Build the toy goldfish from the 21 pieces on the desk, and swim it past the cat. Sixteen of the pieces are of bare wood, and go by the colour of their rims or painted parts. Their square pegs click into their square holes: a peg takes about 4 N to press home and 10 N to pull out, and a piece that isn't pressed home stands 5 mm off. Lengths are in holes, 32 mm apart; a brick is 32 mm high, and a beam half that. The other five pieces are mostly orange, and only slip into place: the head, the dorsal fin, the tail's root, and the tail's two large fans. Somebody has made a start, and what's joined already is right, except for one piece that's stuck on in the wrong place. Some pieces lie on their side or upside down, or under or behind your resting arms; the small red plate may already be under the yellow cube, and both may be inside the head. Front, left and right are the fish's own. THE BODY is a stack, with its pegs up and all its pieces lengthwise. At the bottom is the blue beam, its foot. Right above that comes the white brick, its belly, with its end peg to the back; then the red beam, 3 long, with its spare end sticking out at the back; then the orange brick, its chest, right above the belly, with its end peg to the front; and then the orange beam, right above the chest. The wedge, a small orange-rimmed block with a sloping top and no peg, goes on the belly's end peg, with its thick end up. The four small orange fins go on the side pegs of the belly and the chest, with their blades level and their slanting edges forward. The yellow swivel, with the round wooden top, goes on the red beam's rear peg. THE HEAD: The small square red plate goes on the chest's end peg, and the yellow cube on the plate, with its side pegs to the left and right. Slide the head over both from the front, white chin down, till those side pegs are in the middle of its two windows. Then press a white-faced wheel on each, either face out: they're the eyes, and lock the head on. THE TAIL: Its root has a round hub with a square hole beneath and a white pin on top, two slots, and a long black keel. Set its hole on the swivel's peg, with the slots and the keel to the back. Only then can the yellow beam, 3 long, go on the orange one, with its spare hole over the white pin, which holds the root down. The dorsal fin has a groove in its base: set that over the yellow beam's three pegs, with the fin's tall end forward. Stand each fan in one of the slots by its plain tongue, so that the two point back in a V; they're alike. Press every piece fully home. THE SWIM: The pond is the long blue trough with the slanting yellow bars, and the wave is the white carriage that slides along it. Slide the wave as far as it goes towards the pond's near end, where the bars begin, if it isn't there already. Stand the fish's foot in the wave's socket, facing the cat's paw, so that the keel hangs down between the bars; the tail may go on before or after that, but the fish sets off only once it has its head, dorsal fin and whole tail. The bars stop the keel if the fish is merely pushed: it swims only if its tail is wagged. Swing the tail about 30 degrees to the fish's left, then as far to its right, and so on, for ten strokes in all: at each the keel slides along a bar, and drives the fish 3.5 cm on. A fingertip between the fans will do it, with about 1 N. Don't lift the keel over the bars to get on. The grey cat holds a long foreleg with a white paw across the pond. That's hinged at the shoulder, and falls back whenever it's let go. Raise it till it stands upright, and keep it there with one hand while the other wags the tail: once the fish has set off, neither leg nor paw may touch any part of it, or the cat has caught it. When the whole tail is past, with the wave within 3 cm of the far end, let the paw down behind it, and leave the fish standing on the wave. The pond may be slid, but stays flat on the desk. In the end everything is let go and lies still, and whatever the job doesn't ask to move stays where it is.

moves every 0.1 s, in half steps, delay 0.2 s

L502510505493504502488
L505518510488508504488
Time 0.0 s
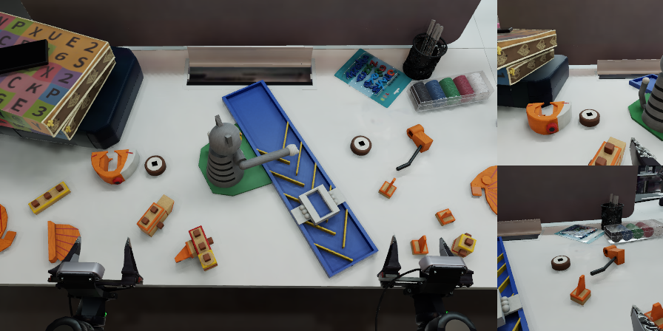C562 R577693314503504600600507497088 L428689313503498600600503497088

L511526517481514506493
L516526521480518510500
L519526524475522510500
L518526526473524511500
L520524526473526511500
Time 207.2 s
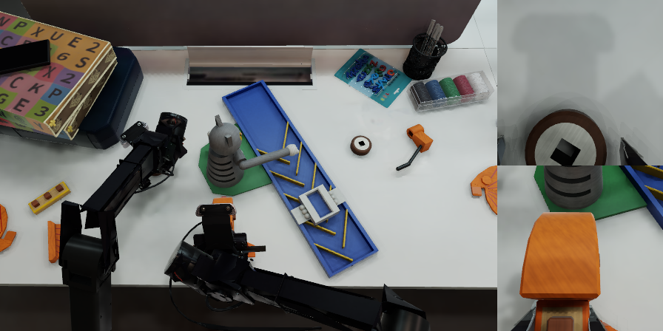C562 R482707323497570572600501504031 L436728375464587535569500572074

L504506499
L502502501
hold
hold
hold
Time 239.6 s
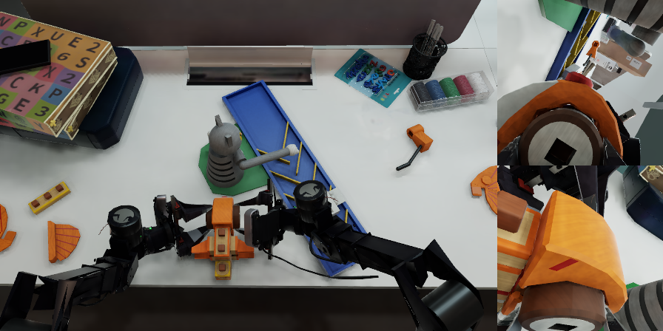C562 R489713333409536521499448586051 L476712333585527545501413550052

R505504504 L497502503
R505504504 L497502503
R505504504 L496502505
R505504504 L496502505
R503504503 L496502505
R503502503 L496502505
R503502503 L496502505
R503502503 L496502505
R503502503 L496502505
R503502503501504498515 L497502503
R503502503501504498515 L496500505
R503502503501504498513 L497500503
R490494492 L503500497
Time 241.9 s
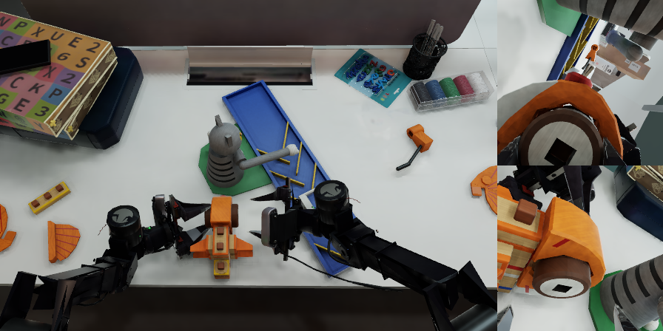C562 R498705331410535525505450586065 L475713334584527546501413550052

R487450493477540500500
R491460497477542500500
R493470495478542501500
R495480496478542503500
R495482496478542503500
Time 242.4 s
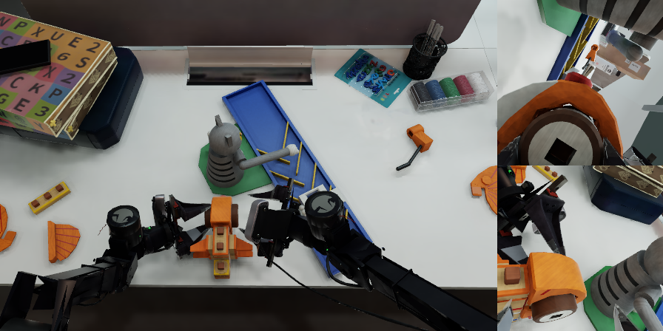C562 R494691327419538543529462588065 L475713334584527546501413550052

R495488496480542503500
R496494494480542503500
R497500497480544503500
R497502497482544504500
R495506496482544502500
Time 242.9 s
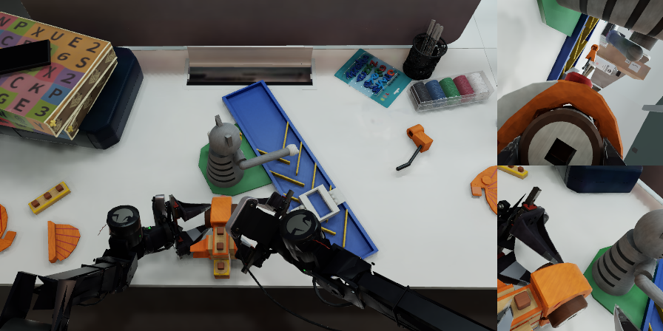C562 R491687324433544559555476580065 L475713334584527546501413550052

R495508496480542501500
R498508495480542501500
R498512493482544502500
R498514493482544502500
R498516493482544502500
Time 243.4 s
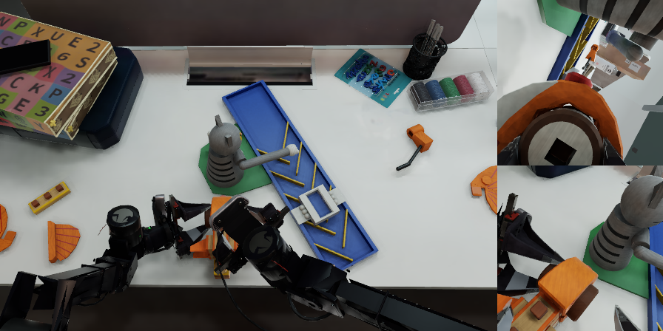C562 R488687322451552570577488562065 L475713334584527546501413550052

R499518491485544501500
R500522489485544499500
R500528489485544499500
R501534492487544500500
R506526496492530499500
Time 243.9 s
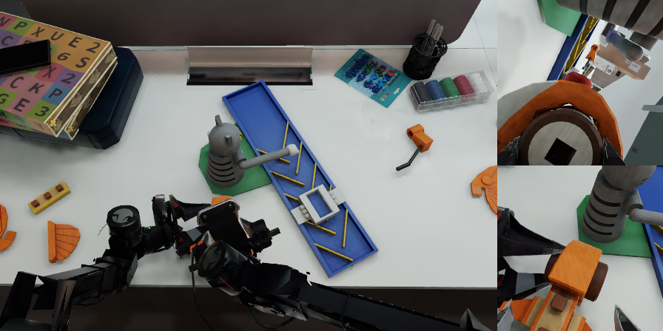C562 R484690318473561574593497537065 L475713334584527546501413550052

R510522497494526498500
R504518499496524499500
R503522497496524499500
R507518498497520497500
R506514500499518497500
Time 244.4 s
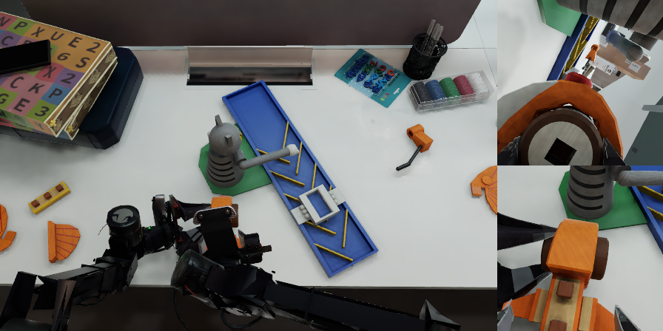C562 R483695317486567573598501518065 L475713334584527546501413550052

R506514500499516496500
R506516500498516495500
R506514500498516495500
R508510503499512496500
R508504501502506494500
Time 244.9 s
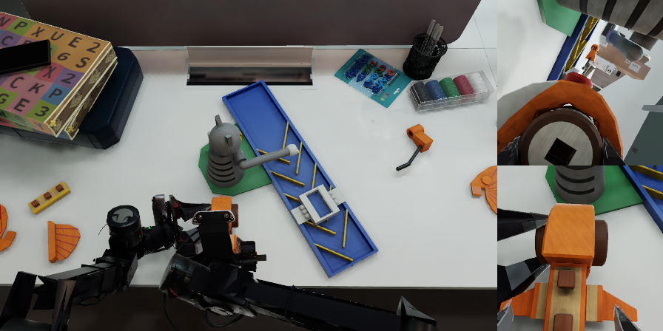C562 R481699315495571570600502505065 L475713334584527546501413550052

R508500503504502495500
R507500505504502495500
R507500505504502495500
R507500505504502495500
R507500505
R505500504
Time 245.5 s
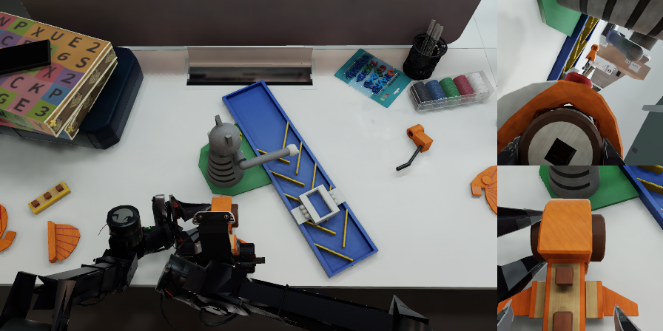C562 R482700315497571570600502502065 L475713334584527546501413550052

hold
hold
hold
R497512516500500500488
R492522527499500502488
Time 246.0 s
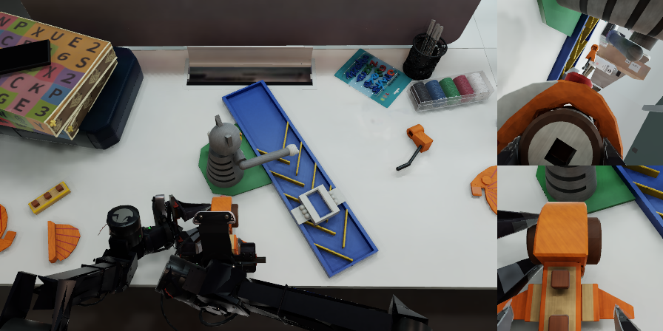C562 R482700316499571571600500501065 L475713334584527546501413550052

R492518523499498502493
R492516516
R491518514
R493522514
R493518513
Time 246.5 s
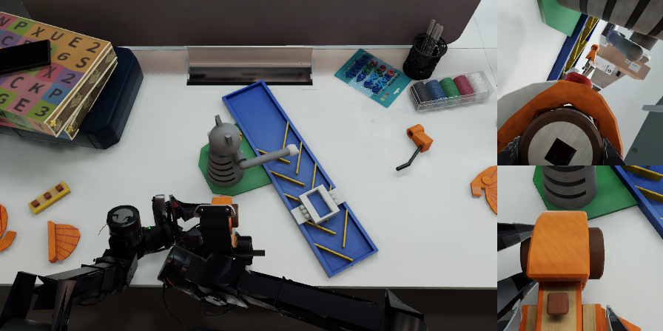C562 R482702320499570571600500501054 L475713334584527546501413550052

R494510504
R494510504
R494512506
R494514511
R495514509
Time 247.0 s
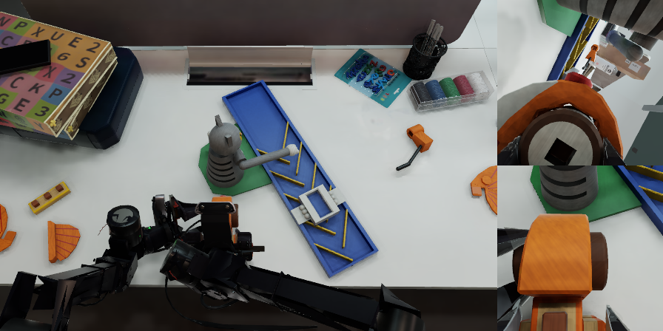C562 R482706323499570571600500501054 L475713334584527546501413550052

R494510504
R494506500
R492504497
R494504498
R494504498
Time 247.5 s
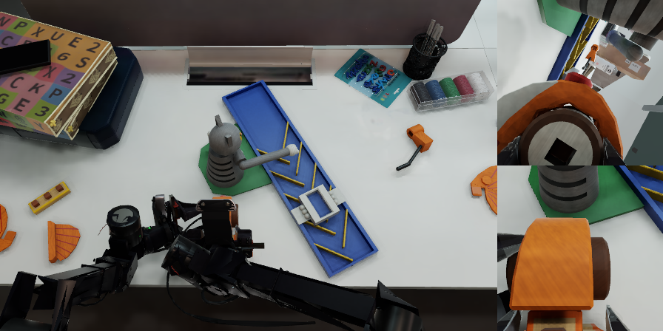C562 R482707325499570571600500501054 L475713334584527546501413550052

R496502499
hold
hold
hold
R500500500502500501460
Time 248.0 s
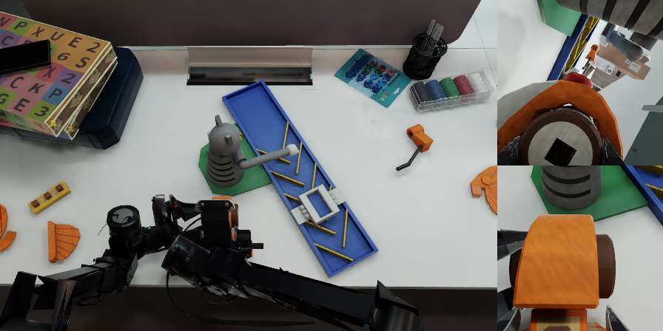C562 R481708325498571571600501502054 L475713334584527546501413550052

R500500500502500501460
R500496500502500501460
R502496501500502500470
R502496501500502500470
R502496501500502500470
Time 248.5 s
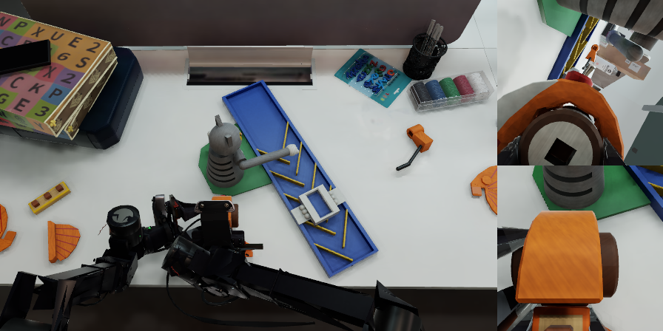C562 R481708324498571571600501502031 L475713334584527546501413550052

R502496501
hold
hold
hold
hold
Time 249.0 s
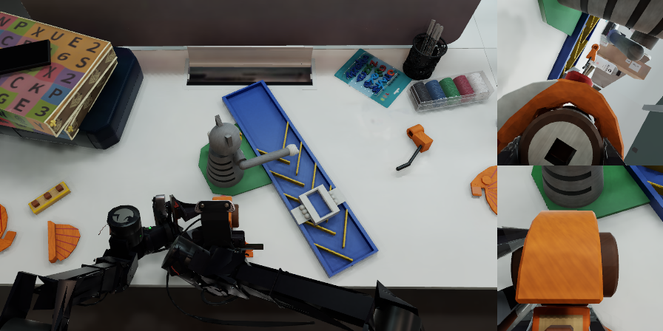C562 R481708324498571570600501502031 L475713334584527546501414550052

hold
R501498503
R501498503
hold
R501498503
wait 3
L497500501500498500515
L497500501500498500515
L499500502500498500513
L504496499
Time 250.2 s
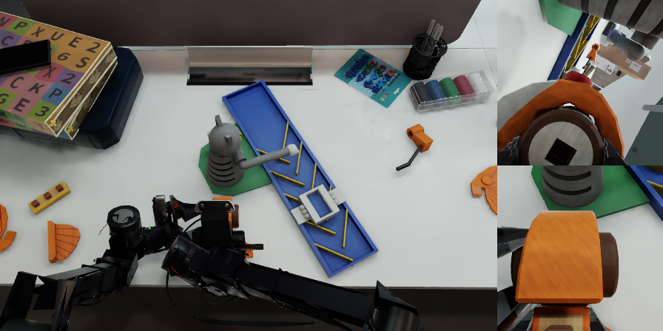C562 R481708324498571570600501501031 L475713334584528547501414550058

R495502496 L505496498
R495500496 L504496499
R494500498 L503496499
R494502498 L498496495
R495502496 L492494493500504500500
